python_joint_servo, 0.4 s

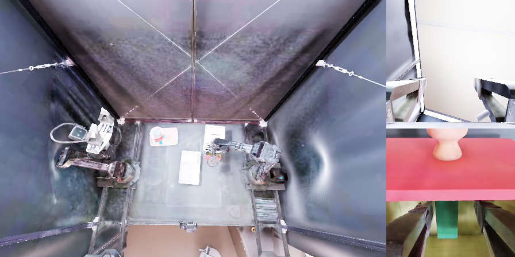R joints -27 8 27 0 53 -111, 166 -154 49, 1 0 -100, 10 100 0, 35. L joints 0 -45 20 -16 -52 4, 62 313 752, 25 -22 94, -96 7 27, 64. Camera -202 0 1256, 42 -1 -91, 1 -100 1
right.servo_j([-0.468, 0.145, 0.477, -0.007, 0.924, -1.940])
right.gripper.move(0.035)
left.servo_j([0.000, -0.791, 0.345, -0.280, -0.913, 0.078])
left.gripper.move(0.064)

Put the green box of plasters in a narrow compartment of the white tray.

right.servo_j([-0.460, 0.143, 0.495, -0.011, 0.920, -1.918])
right.gripper.move(0.029)
